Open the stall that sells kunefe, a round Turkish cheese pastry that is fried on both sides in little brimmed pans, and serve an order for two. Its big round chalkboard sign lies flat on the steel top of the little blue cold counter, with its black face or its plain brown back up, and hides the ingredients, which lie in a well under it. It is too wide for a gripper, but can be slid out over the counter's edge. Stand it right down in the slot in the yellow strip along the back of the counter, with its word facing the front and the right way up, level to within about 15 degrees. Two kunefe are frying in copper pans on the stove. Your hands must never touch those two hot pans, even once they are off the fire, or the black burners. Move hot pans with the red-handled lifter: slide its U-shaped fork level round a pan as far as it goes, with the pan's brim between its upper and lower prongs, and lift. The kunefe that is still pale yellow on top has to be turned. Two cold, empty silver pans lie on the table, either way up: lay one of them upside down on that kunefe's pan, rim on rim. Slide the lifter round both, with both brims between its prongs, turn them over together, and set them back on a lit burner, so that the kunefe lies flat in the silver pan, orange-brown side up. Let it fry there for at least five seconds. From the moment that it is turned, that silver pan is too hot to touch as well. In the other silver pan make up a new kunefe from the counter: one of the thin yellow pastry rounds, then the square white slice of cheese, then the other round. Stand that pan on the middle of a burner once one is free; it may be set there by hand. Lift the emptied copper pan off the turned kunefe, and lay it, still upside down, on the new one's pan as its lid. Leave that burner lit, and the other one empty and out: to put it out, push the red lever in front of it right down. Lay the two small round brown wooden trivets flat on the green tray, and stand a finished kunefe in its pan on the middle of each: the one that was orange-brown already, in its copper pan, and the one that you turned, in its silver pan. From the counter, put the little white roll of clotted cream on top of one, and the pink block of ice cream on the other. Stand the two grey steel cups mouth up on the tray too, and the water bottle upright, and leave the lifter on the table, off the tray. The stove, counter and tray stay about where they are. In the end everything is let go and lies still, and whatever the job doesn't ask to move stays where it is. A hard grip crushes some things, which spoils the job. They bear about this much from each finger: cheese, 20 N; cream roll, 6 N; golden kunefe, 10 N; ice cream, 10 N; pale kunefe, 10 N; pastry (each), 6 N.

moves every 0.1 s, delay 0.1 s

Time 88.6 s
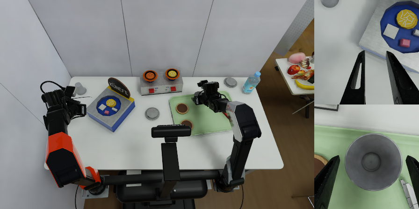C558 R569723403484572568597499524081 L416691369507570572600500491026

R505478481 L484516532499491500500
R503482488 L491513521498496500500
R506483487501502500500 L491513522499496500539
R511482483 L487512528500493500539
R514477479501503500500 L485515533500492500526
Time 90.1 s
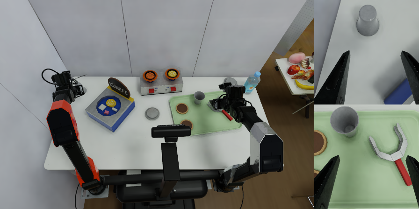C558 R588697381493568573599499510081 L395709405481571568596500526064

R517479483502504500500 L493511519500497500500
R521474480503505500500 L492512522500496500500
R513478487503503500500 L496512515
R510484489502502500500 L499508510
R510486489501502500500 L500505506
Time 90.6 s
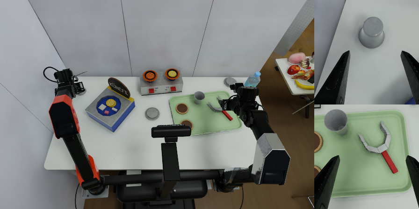C558 R595689375496567574600499505081 L392713411478571567595501531064

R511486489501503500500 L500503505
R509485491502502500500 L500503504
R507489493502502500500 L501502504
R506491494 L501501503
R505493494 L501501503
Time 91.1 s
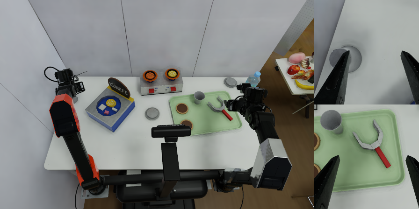C558 R599684371499566575600499501081 L391714413478571567595501531064

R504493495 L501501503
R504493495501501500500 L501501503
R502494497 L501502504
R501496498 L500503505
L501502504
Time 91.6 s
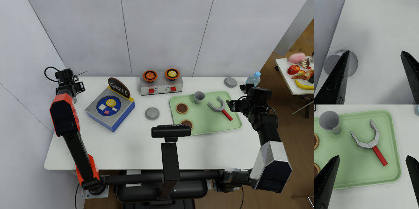C558 R601682370500565576600500500081 L391715413478571567595501531064

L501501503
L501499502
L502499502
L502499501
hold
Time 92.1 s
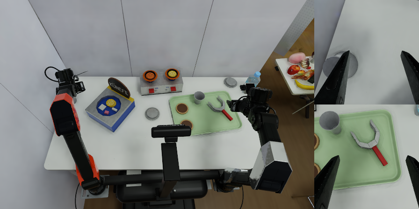C558 R601682370500565576600499501081 L391715414478571567595501531064

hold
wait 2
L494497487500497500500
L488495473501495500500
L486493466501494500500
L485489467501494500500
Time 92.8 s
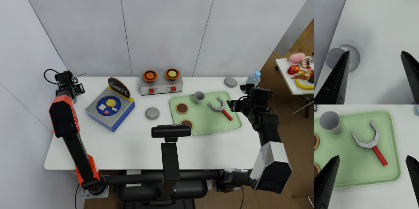C558 R601682370500565576600499501081 L389715407475571566594500535064

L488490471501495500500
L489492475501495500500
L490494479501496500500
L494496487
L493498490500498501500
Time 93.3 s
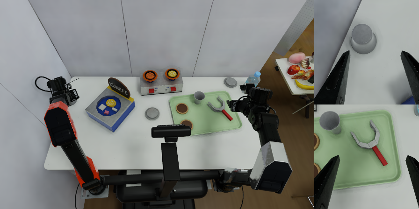C558 R601682370500565576600499501081 L385713397471571564591500542064

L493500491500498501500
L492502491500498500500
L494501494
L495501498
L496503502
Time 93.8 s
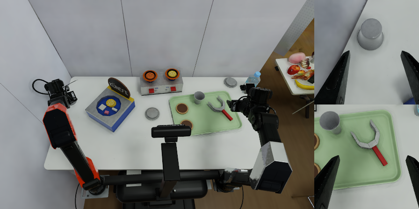C558 R601682370500565576600499501081 L383713394469571563590501544064

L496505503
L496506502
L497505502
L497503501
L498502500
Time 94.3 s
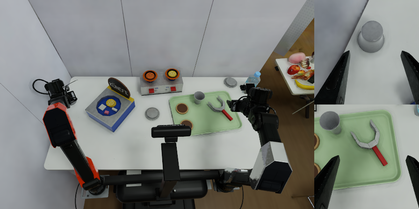C558 R601682370500565576600499501081 L382715396469571563590501544064

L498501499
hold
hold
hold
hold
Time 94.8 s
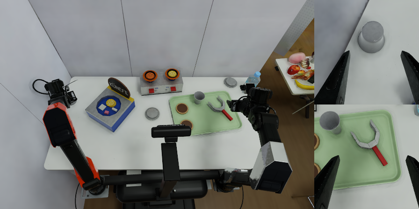C558 R601682370500565576600499501081 L381715396469571563590501544064

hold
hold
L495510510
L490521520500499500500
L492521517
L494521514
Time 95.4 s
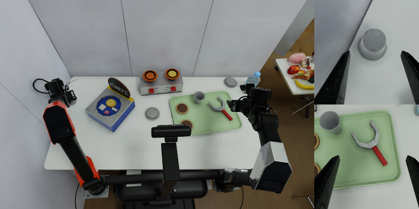C558 R601682370500565576600499501081 L379720400469571563590501544064

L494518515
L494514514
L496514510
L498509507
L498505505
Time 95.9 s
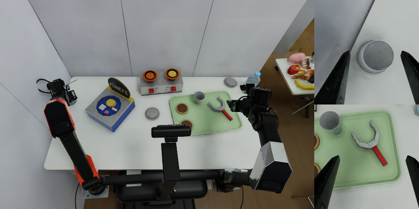C558 R601682370500565576600499501081 L376726405469571563590501544064

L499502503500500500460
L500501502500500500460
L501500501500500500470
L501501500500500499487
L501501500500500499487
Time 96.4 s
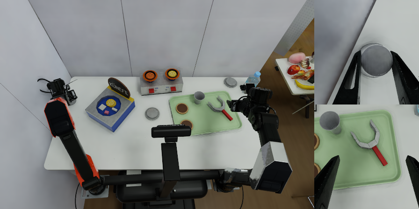C558 R601682370500565576600499501081 L376726406469571563590501544035

L501501500500500500487
L501492500
L501482500
L500475501
L500470502
L500479501
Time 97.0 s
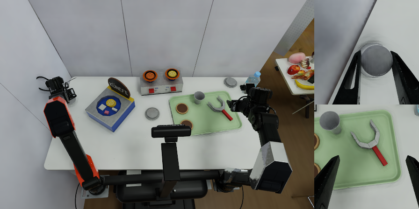C558 R601682370500565576600499501081 L376720406469571563590501544035

L500488500
L500496499
L500497500
L499497500
L500497500
L500497500
L500497500
hold
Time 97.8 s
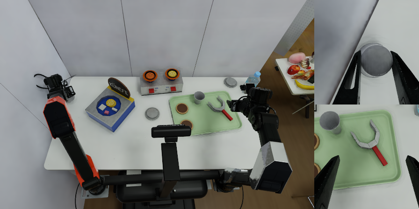C558 R601682370500565576600499501081 L376718406469570564590501544035

hold
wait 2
R492503501499500505500 L511492494500500496490
R485505501499501511500 L523484488501501492490
R481507502498500513500 L530476486502502491490
R487506501498499508500 L522481491502502495490
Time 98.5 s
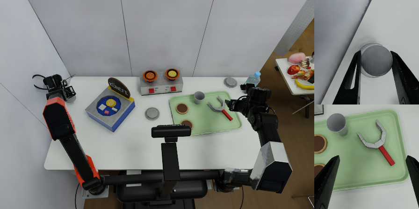C558 R597683370493565575599511499081 L381713403475572564589492544035

R487506502499500508500 L523484492502502494490
R483507502498500512500 L528485489501501491490
R480508502498499513500 L534482486501502490490
R487506502499500508500 L524484492502502494490
R487507502499500508500 L523485492502502494490
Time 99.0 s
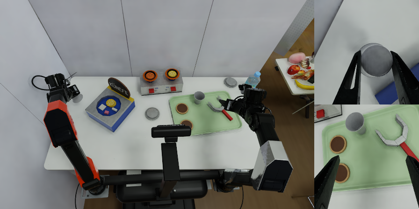C558 R590685370483565574596528498081 L393705398484573567589480542035

R484507502498500512500 L529486490501502491490
R481508502498500513500 L536484487501502490490
R487506502498500508500 L525486492501502494490
R486507502498499508500 L525487492502502494490
R483506502499500511500 L530488490501502491490
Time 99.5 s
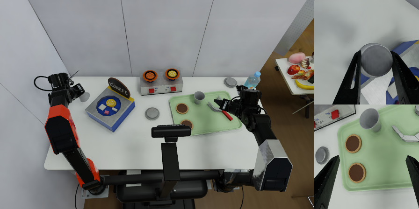C558 R583687371472563573590544496081 L405699395495573568585468541035

R480509502498500513500 L537486488501503489490
R487507501498499508500 L525489492501502493490
R487506501499499508500 L526490493502502493490
R484506502499500512500 L532491492501502490490
R480509501498500513500 L539489490502504489490
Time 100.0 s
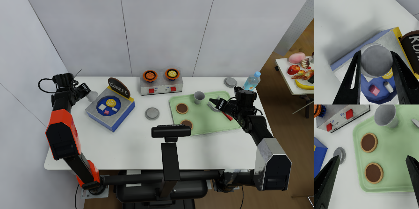C558 R576689371461558572579561494081 L419694391508571570580453538035

R487507501498499508500 L526492492501503493490
R486506501499499508500 L527493493501502493490
R484506502499500511500 L533494493501501490490
R480509501498499513500 L541493491502503489490
R487508500498499508500 L527493494502503493490
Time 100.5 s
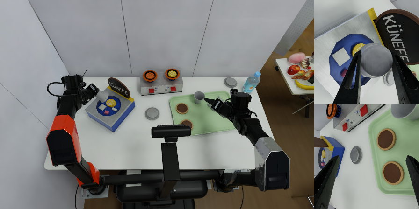C558 R569691372451551571566575492081 L434691387520567571571440536035

R487508501498500508500 L527495495502503493490
R483506502498500512500 L533496495502502490490
R480508501498499513500 L542497493502504488490
R487509500498500508500 L528497495501503493490
R487508500498500508500 L528499496501503493490
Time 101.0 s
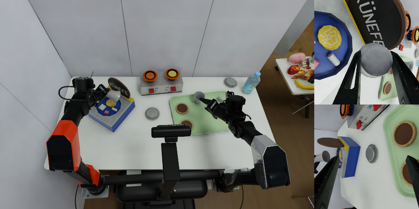C558 R562693372443544570552585490081 L449689385532562572563429532035

R483507501498500511500 L534500497502502490490
R480509501498499512500 L541501495502503489490
R487509500498499508500 L527501496501502493490
R487508500498499508500 L527502497501502493490
R484507501498500511500 L533503498502502490490
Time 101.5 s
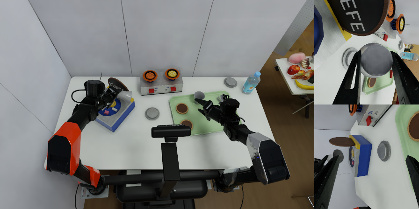C558 R556695373437534570536592487081 L462688385542553573551419530035

R480510501498500513500 L541506497502504489490
R487510500498500508500 L527506498501502493490
R487510500498499507500 L527508499500502493490
R485507501498500511500 L533509501500502491490
R481509501498500513500 L541512500501503490490
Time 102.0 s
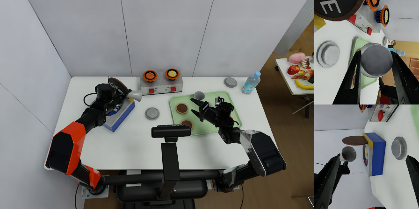C558 R549696374432522569518597486081 L478689385552542574537411525035

R487511500497500507500 L527512500500502494490
R488510501498499505500 L527514500500502494490
R486506503498500507500 L532514502500501491490
R483508504498500508500 L541516501500503489490
R488509502498500505500 L527517501499503494490
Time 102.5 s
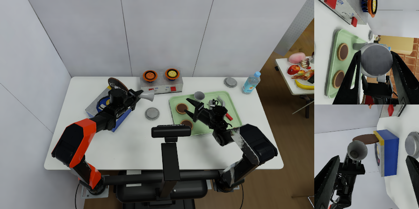C558 R542699375429514569503599483081 L493692386560531574522405521035

R492508503 L526517502500502495490
R493505505 L531516504500501492490
R491502506 L537518503500503491490
R493502505500499501500 L527520502499502495490
R495502503 L522518502499501496490
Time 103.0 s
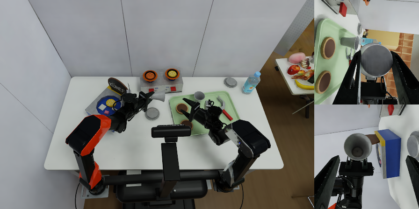C558 R539701377429514569502598482081 L506698388565522573511403520035

R497502502 L520514502500501495490
R498501501 L519512502500502496490
R498500501 L516514502499501497490
R497500501 L513511501
R497500501 L512508500500501498490
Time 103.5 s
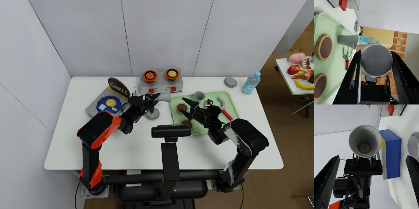C558 R539701378429514569502598482081 L512702389567517572505402519035

R498501500 L510506500500501498490
L510506501500501498490
R498501500 L510506501500501498490
R498501500 L510506500500500498490
L507505500
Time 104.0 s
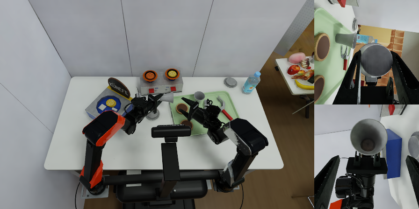C558 R538701377429514569502598482081 L516703390568515572502402518035

L504503499
L502502499
L502501499
L502501499
L502501499
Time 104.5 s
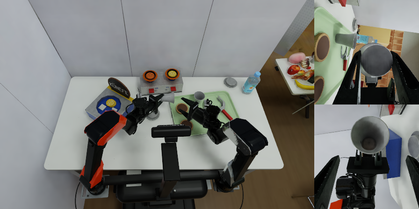C558 R538701378429514569502598482081 L517704390568515572501402519035

L502502499
L501501500
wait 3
R493501510
R487502518499501500500
R484504519
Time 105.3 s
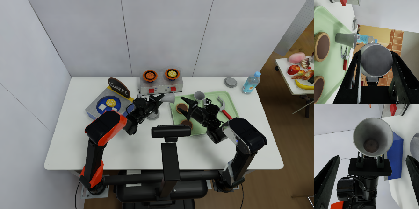C558 R535701381429513569501598483081 L517704389568514572501402519035

R490504511
R493503509
R493503509
R493503509
R494503507
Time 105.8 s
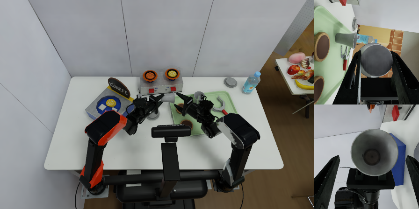C558 R531702386429514569501598482081 L517704390568514572501402519035

R496502505
R496502505
R496502505
R496503505
R496503504
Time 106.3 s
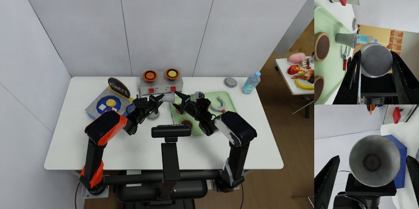C558 R529702388429513569501598482081 L517704390568514572501402519035

R497502504
R498502502500500499464
R499501501500500499464
R500501500499500499476
R500500500500500500485
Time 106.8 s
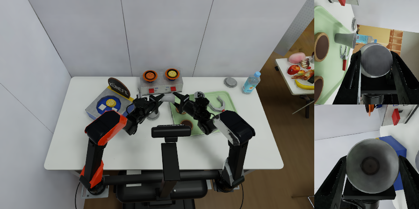C558 R528703390429514569502598481061 L517704390568514572501402518035

R500500499500500500485
R500500499500500499485
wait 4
L500500500500500500522
L500501500500500500522
L500500500500500500516
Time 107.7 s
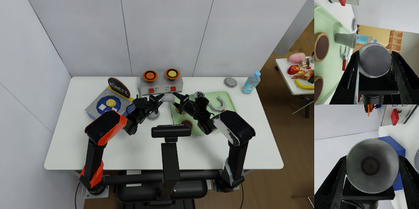C558 R528703389430516569503598481061 L517704390568514572501402519054

hold
hold
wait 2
L489499489
L479497479
L480495481
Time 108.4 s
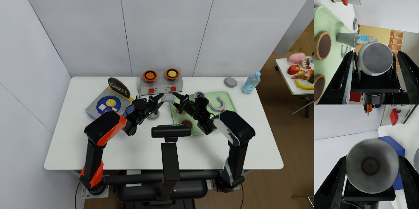C558 R528703389430515569503598481061 L514705386568516572502402520055

L477490483502501502500
L471491483502501505500
L476492489502500503500
R508503499502498493490 L474492493502501507500
R516506498503497486490 L468495495502502514500
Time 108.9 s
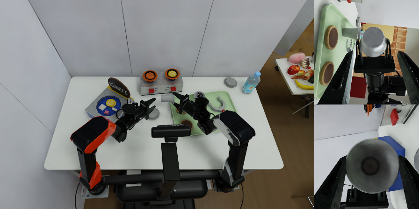C558 R528704389429517568507598483061 L504703379568519570510402517055

R515503499501499489490 L472493497502500510500
R514501499502498489490 L472488497504501509500
R515503498503496485490 L468493496503503515500
R514502500502499489490 L472493499502500511500
R514500499502499489490 L472487498504500509500
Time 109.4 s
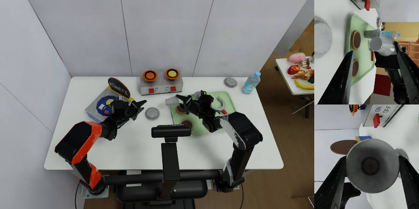C558 R536706388431530566529595487061 L490702377564533569533407515055

R517504497503497485490 L467491496504502514500
R514502499502498489490 L472493499502500511500
R514501499502498489490 L473489499503501510500
R516504498503497485490 L468492497503503514500
R514502499502498490490 L473493498502500510500
